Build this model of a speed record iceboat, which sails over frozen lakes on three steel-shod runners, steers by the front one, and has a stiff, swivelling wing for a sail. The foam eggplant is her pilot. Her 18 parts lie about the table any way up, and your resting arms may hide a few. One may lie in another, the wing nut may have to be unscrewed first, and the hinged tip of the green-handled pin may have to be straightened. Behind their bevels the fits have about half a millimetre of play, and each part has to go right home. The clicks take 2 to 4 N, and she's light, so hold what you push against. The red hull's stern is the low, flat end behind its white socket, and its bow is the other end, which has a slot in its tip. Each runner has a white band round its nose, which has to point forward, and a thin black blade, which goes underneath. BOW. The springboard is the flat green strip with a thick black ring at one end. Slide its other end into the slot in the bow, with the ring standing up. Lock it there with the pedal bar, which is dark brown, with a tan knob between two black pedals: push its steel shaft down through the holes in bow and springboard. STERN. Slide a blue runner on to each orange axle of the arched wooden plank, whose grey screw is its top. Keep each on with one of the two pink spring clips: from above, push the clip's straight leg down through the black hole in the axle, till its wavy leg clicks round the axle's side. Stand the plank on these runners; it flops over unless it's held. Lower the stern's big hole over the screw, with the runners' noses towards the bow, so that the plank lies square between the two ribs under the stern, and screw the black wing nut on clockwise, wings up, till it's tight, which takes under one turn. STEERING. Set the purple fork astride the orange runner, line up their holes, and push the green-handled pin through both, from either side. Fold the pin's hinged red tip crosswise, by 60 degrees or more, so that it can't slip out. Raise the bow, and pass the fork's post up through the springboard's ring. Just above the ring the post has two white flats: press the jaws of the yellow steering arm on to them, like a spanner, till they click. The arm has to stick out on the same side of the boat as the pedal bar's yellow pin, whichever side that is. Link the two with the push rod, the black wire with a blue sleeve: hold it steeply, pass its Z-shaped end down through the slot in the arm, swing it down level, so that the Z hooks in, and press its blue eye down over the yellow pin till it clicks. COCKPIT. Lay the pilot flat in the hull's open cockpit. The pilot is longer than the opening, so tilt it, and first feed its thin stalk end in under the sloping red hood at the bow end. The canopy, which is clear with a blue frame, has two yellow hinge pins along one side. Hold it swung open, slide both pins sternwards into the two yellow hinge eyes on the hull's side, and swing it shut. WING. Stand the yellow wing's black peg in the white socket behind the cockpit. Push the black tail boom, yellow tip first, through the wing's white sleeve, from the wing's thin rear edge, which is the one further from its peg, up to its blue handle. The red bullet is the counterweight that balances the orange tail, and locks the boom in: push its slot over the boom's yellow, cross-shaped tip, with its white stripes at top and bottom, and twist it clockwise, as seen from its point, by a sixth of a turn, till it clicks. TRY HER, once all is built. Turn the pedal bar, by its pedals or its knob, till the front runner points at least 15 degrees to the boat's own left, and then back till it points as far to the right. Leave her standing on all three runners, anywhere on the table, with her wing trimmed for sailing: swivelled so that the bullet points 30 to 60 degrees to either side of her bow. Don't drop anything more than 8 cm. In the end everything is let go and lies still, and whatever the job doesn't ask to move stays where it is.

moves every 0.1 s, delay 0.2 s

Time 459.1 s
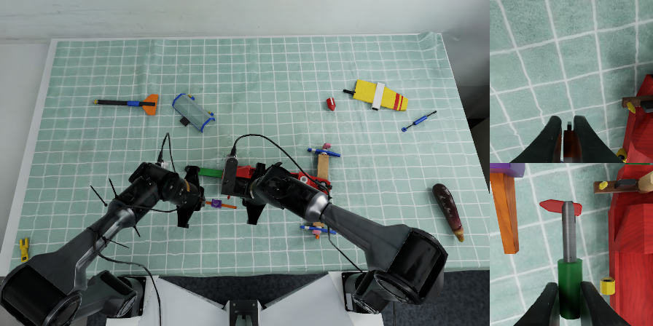C569 R501704304480597515515488598012 L473704301526596507515488598006

R492501494
R495500495
R498500495
R501500495
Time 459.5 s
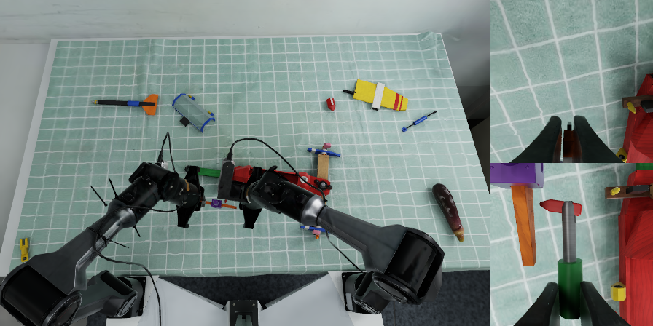C569 R499705302480597515515488598012 L473704301526596507515488598006

R503500496
R504499495
R505497494
R504496494
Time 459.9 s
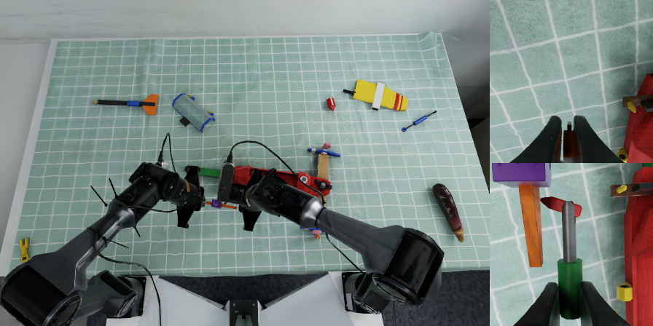C569 R500706301481597515516488598012 L473704301526596507516488598006

R503495494
R502495494
R502496494
R501495496
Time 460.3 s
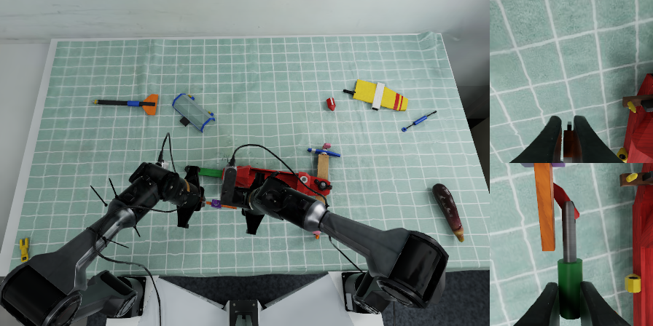C569 R501706299482597515515488598012 L473704301526596507516488598006

R500495498
R500494501
R501494504
R501494505
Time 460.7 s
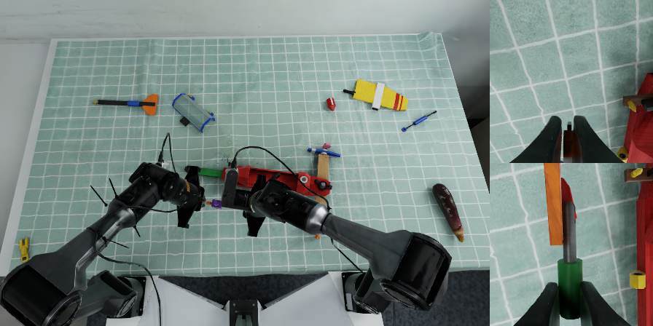C569 R502707298481597515516488598012 L473704301526596507516488598006

R500493507
R500493509
R500492509
R499493507
R499495504
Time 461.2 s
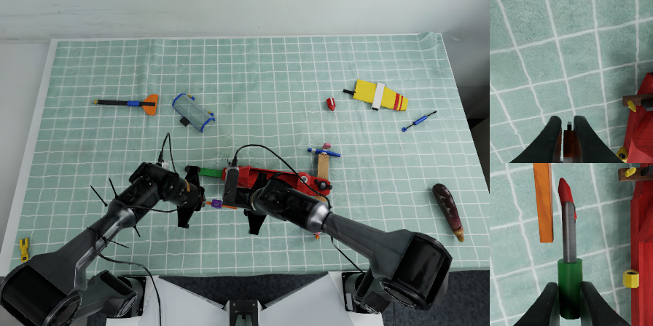C569 R503706300481597516515487598012 L473704301527596507516488598006

R499496502
R499496502
R499496502
R498496502
R499497501
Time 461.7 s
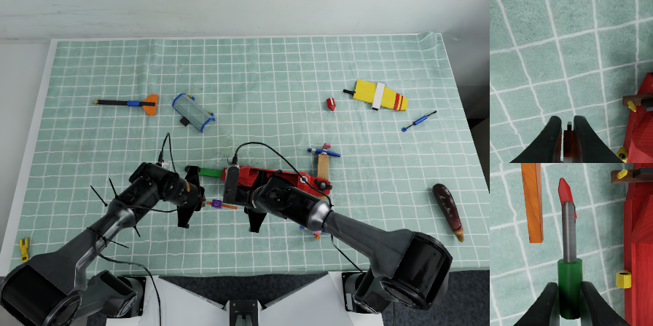C569 R503706301480597516515487598012 L473704301527596507516488598006

hold
hold
hold
hold
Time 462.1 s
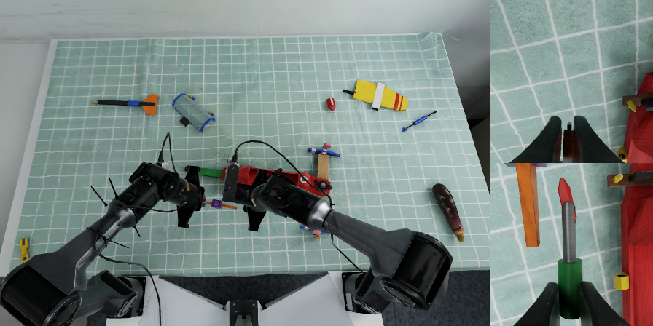C569 R502705301480597516515487598012 L473704301527596507516488598006

hold
R500499496500501499490
R499498493
R499498492
R498499492
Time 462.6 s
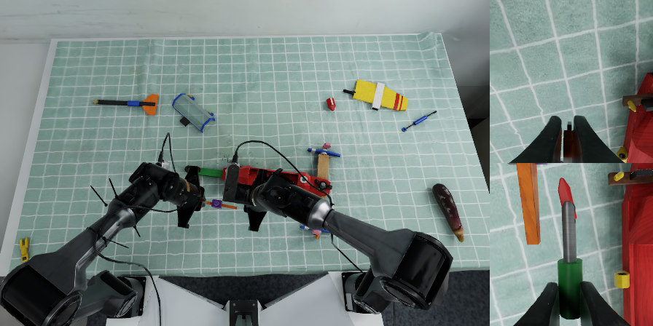C569 R502705300481597515516488598012 L473704301527596507516488598006

R499499493
R500499493
R502499494
R503499494
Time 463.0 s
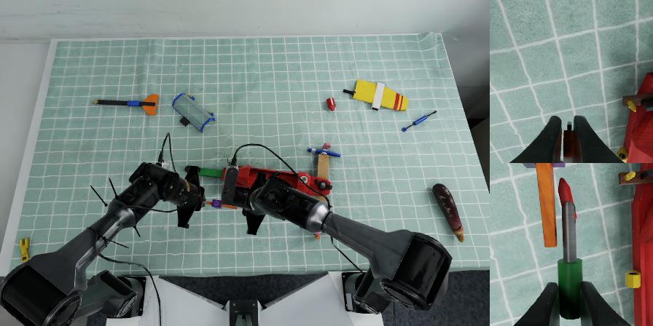C569 R502705298481597515517489598012 L473704301527596507516488598006

R503499496
R503499498
R503499501501499499490
R504499504
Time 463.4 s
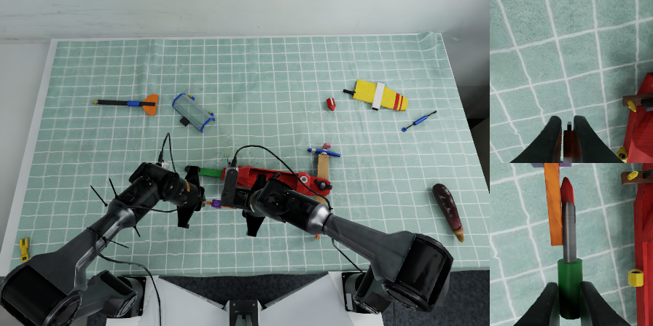C569 R502705298481597515517488598012 L473704301527596507516488598006

R503499505
R503498508
R502497509
R502499507
R501500504
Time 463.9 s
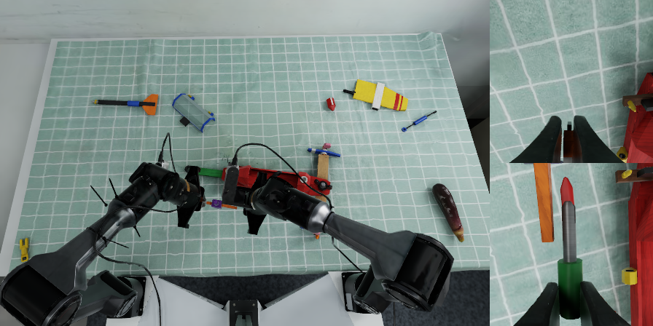C569 R502704300481597516516487598012 L473704301527596507516488598006

hold
hold
hold
hold
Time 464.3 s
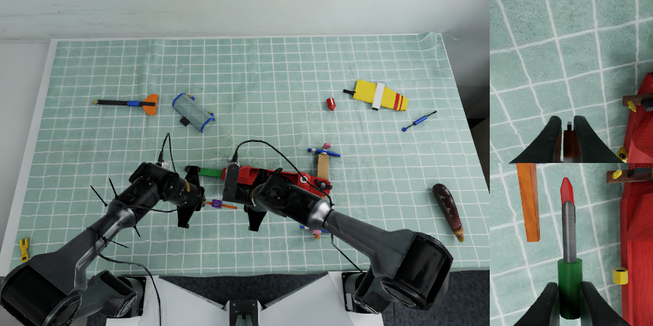C569 R503704301481597516516487598012 L473704301527596507516488598006

R505493504503498499490 L501497500500504500496
R509484508505496499490 L502494501500509501496
R511481513510491501490 L503494501499516502496
R511479518515487503490 L503497500498521504496
R507487518517484505490 L502502500497524504496
R504495517517482506490 L503506499497525504496
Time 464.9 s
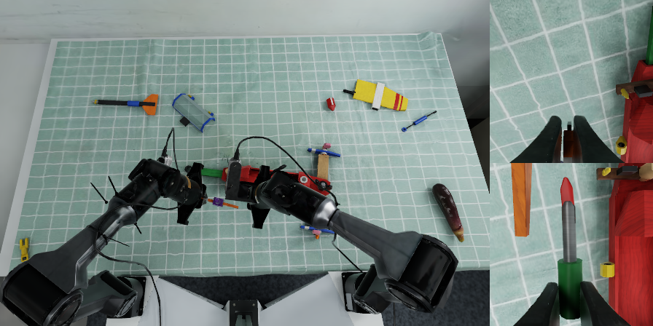C569 R505700304479596521509481598012 L475701302527596506528487595006

R500501515518482506490 L503509500497525503496
R498503513518482506490 L504511499496525502496
R495504511519483507490 L504515499496525502496
R495504510519483506490 L504517499496525501496
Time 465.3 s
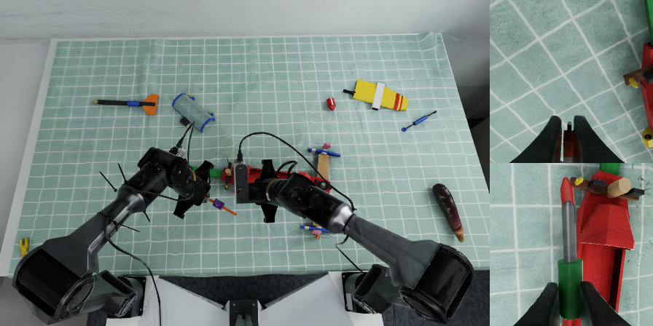C569 R506700308469590531492465593012 L475703304523597497553489584006

R495504509520484506490 L504521499496524501496
R495504508520484506490 L505524500496524500495
R495504506521485506490 L504524499496521500496
R496503505522486506490 L504523499496518499496
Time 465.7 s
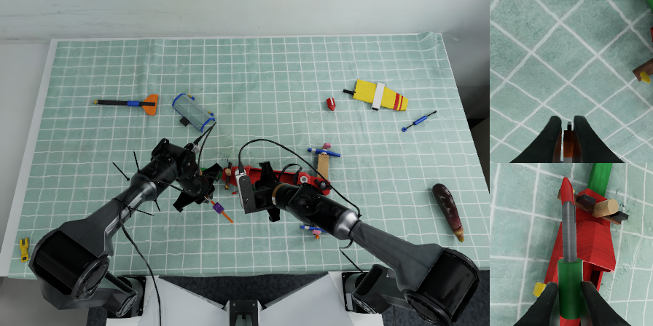C569 R505704311458581540478448582012 L476710304520597488574493567006

R497503503522488507490 L503514499497511499495
R497503502524488506490 L503507500499505499496
R498505500525489504490 L502502500
R498508500524492504490 L502501500
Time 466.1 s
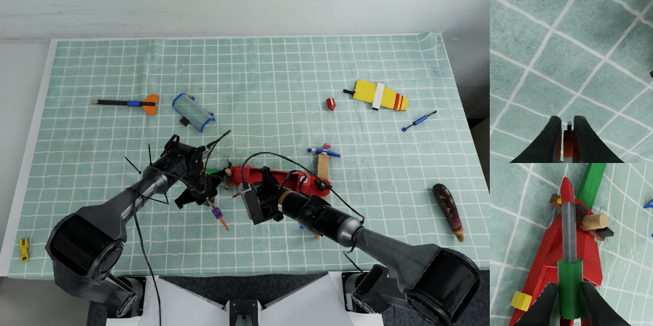C569 R505707312446568549469429564012 L477715303517597482583495555006

R495511496519495503490 L501501499
R491511493514496503490 L501501499
R491509493510498502490 L501501499
R492507494507499502490
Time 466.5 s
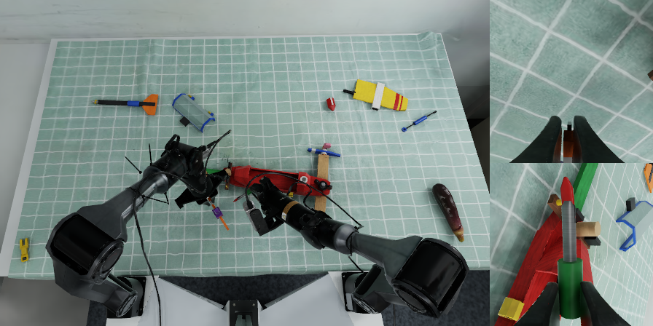C569 R504711312441556558467418546012 L477715304518597482583495555006

R495506495505499502490
R495504494503499501490
R494502493
R494502492
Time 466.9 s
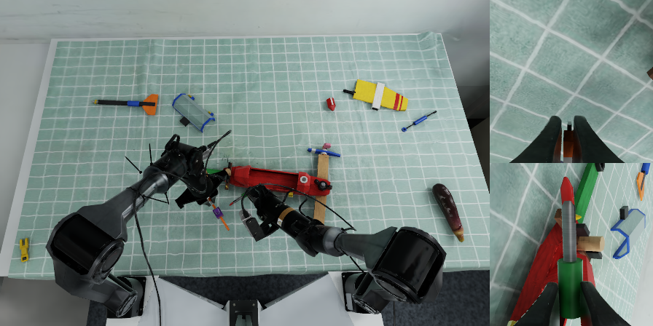C569 R501713311439552560467414540012 L477715303518597482583495555006

R493501493
R494500495
R496498497
R497496499502500502490
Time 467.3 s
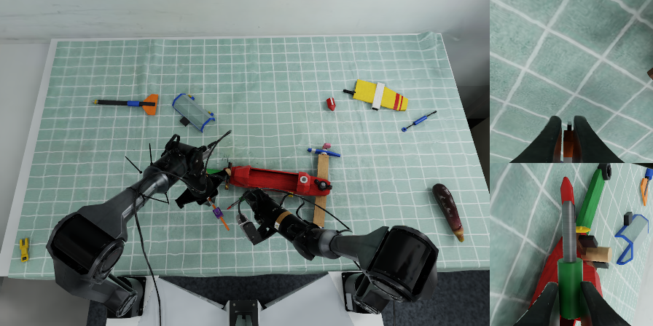C569 R500715309440553560466415540012 L477715303518597482583495555006

R497496499502500502490
R497496499502500502490
R497496499
R498497500
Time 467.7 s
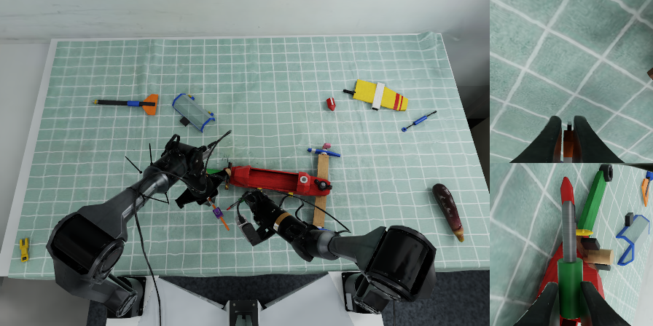C569 R499715308440552561466415539012 L477715303518597482583495555006

hold
hold
hold
hold
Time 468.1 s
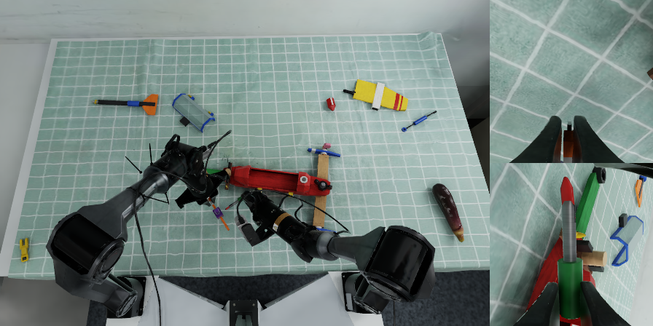C569 R499714309439550561467414538012 L477715303518597482583495555006

hold
R502498497
R503496495
R505492490500500501490
R507489487
R505489484
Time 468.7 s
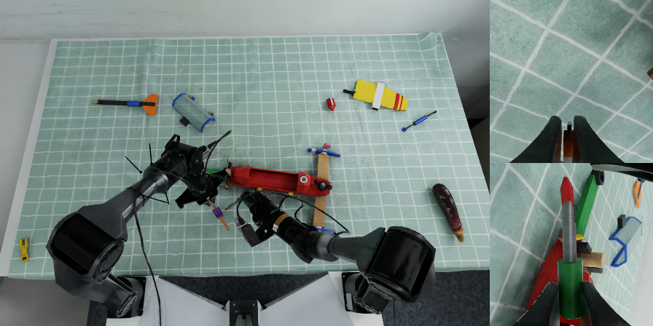C569 R499713308438549561468413538012 L477715303518597482583495555006

R502491483
R501495487
R499499490
R496501491
